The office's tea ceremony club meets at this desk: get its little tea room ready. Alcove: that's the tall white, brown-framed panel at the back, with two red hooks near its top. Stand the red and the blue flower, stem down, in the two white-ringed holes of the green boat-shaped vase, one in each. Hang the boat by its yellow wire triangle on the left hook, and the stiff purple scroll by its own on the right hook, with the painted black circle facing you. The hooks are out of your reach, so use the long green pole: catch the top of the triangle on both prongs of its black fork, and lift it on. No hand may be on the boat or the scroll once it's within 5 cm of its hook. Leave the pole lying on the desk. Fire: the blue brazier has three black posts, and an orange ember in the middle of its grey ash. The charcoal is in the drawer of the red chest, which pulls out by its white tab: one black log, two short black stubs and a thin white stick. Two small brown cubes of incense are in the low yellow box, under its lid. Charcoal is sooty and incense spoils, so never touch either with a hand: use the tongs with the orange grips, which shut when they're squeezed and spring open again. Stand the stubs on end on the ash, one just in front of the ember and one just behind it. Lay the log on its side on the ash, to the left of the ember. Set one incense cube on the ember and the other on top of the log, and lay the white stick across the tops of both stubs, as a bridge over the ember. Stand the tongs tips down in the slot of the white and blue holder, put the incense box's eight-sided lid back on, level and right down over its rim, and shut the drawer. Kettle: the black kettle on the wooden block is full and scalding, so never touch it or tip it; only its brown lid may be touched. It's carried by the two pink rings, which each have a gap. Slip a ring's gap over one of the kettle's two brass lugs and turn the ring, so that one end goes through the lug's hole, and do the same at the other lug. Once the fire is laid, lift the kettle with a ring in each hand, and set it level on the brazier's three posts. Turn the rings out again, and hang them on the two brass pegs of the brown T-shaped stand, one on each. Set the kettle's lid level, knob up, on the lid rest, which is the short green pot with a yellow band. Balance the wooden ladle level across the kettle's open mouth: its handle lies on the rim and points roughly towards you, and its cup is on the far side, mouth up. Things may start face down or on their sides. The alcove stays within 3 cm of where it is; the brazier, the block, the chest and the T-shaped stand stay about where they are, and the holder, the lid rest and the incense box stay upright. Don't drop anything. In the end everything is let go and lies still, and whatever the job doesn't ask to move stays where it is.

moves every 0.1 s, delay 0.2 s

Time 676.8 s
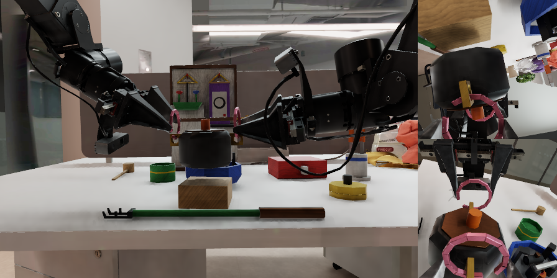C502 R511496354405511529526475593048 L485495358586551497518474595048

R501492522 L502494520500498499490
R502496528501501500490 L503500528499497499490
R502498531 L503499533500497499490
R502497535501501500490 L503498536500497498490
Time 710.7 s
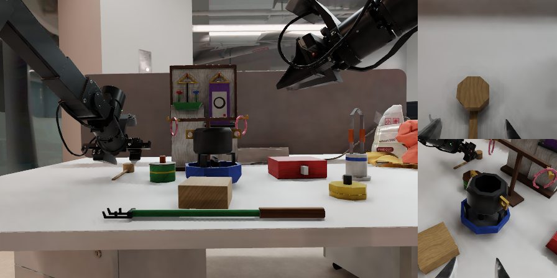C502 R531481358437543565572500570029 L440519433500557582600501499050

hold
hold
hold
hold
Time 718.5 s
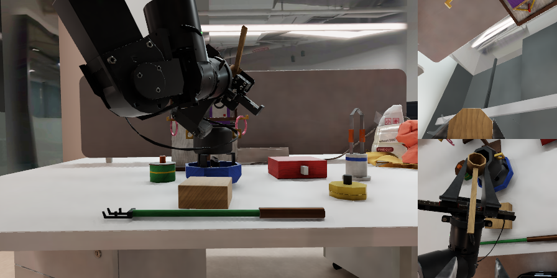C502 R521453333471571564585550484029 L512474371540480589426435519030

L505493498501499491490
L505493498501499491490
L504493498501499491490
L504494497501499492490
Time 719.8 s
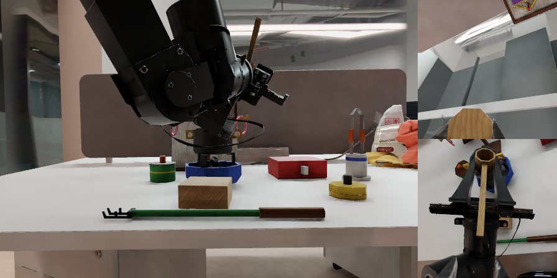C502 R521453333471571564585550484029 L517472369534474591416448516030

L499498500
hold
hold
R496508507
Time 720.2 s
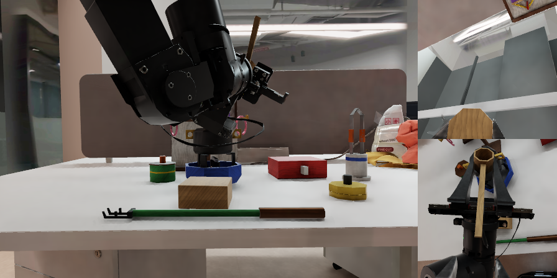C502 R521453333471571564585550484029 L517472369533474591416449516030

R494513513499500501500
R492516516
R494510510
R494508508
R495508508
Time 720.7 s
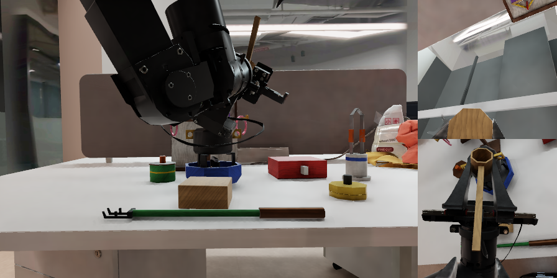C502 R519457337471571564585550483029 L517471369533474591416449516030

R495510508
R495508507
R496506505
R496506505
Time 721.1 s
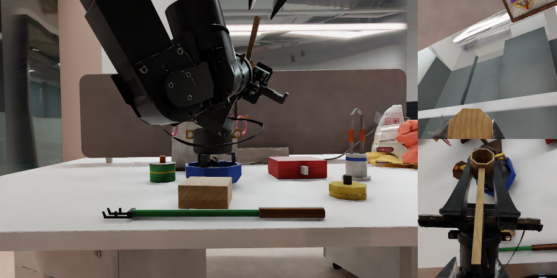C502 R518459339471571564585550483029 L517471369533474591416449516030

R496507505
R496508505
R497506504
R497503503
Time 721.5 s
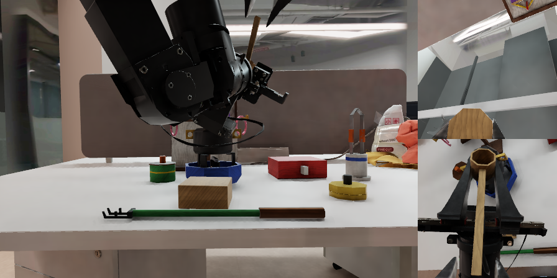C502 R517461341470571564585550483029 L517471369533474591416449516030

R498502501
R498502501
R498501501
R498501501
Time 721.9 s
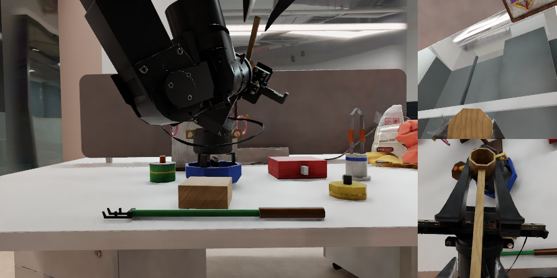C502 R517462342470571564585550483029 L517471369533474591416449516030

hold
hold
R500501500
R500501500500500500471
R500501500500500500471
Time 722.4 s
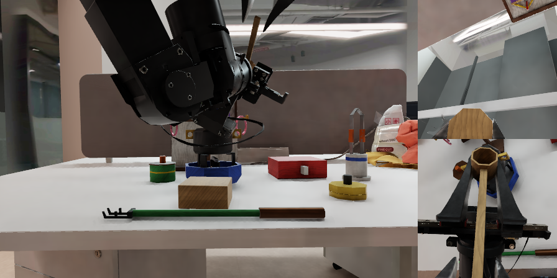C502 R516462342470571564585551484029 L517471369533474591416449516030

R500500500500500500485
R500500500500500500494
R500500500500500500494
R500500500500500500494
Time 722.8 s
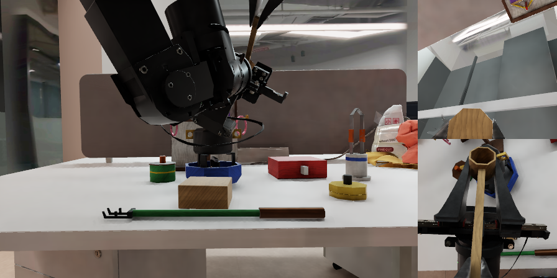C502 R517462342470571564585551484007 L517471369533473591415449516030

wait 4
L500500500500501500522
L501500500500501500522
L500501500500501500515
hold
hold
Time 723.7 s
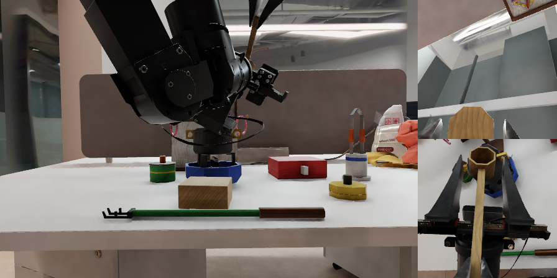C502 R516462342470571563585551484008 L517471369534473590415449516050

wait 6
L497503491
L494505484
L496503485
L496500487
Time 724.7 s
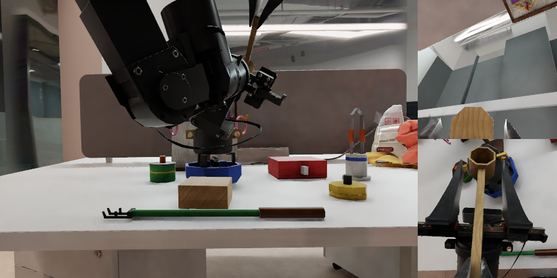C502 R516462342470571563585551484008 L516473368534474590416449517051

L495501489
L495502490
L496502491
L497501492
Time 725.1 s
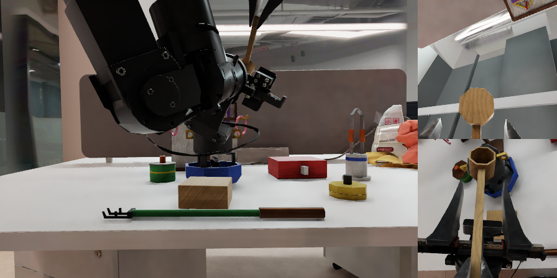C502 R516462342470571563585551484008 L515474363535473590416449518051

L497501492
L497501493
L497502493
L498501495
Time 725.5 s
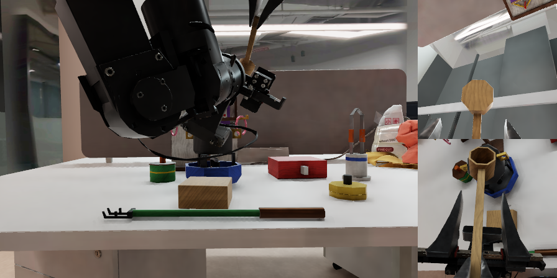C502 R516462342470571563585551484008 L513475360535473590416449517051

L499499498
hold
hold
hold
